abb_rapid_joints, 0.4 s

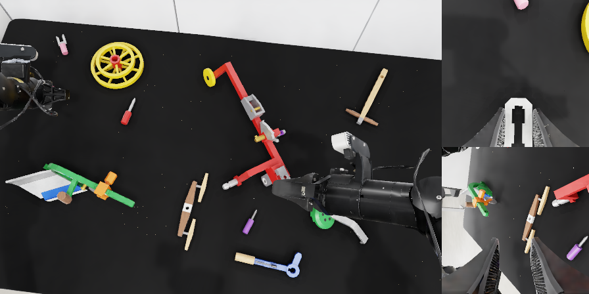R joints 7 85 -51 67 58 -35, 288 -95 164, 20 82 -53, 17 -56 -81, 24. L joints 11 113 -81 -10 32 17, 485 391 41, 49 1 -87, 5 -100 1, 21. Camera 103 -8 800, 36 3 -93, 9 -100 0
T_ROB_R: MoveAbsJ [6.9,84.9,-50.8,67.4,57.9,-34.9], vmax, fine, tool0;
T_ROB_R: g_MoveTo 24.3;
T_ROB_L: MoveAbsJ [11.2,113.4,-81.2,-10.3,32.1,16.6], vmax, fine, tool0;
T_ROB_L: g_MoveTo 20.8;

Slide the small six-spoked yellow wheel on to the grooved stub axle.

T_ROB_R: g_MoveTo 23.6;
T_ROB_L: MoveAbsJ [13.9,110.4,-74.2,-13.7,28.2,22.5], vmax, fine, tool0;
T_ROB_L: g_MoveTo 0.0;
